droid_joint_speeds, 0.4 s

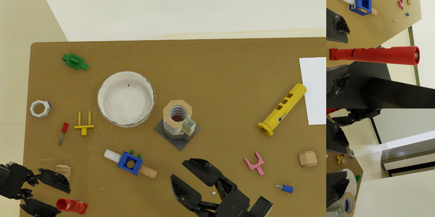R joints 48 -37 13 -129 -21 -14 14, 258 -68 233, 70 70 -12, 68 -71 -19, 33. L joints -34 60 -75 -67 31 -48 -77, 230 234 100, -41 -76 -50, -88 47 0, 42. Camera 154 -16 1156, 27 -3 -96, -10 -100 0

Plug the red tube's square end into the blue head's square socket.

[0.00, 0.00, 0.00, 0.00, 0.00, 0.00, 0.00, 0.59, 0.04, -0.03, -0.02, -0.06, -0.10, 0.04, 0.12, 0.48]
